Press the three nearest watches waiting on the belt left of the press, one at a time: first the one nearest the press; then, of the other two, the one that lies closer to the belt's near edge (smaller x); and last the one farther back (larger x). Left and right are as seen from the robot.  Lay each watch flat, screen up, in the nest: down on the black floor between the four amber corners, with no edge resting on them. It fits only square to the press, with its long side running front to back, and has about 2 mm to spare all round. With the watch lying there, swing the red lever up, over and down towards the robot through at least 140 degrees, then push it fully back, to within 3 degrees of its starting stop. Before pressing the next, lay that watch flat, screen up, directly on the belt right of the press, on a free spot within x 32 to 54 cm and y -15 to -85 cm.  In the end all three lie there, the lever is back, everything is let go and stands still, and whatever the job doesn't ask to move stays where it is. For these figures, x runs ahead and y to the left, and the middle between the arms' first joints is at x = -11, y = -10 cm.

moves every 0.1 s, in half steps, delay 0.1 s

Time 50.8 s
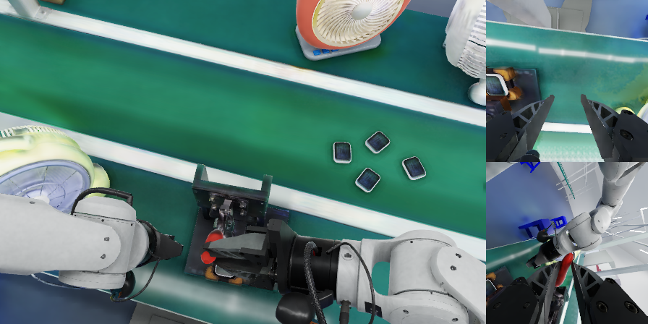C567 R486631274405526518486414550021e607613209 L457689288503598521401500517051e386586274

R507458546427520514500
R512460563416524517500
R514468573405528518500e480534544
R517484582397530518500e472546546
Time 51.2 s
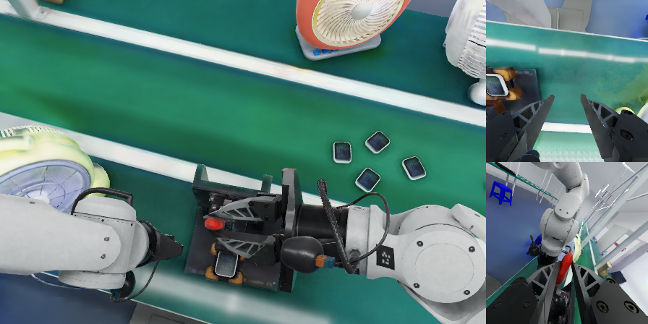C567 R488624285405526518506461592021e605616216 L457689288503598521401500517051e386586274

R515498585394532521500
R516518580396530520500
R515530575400530519500
R511540561409528517500
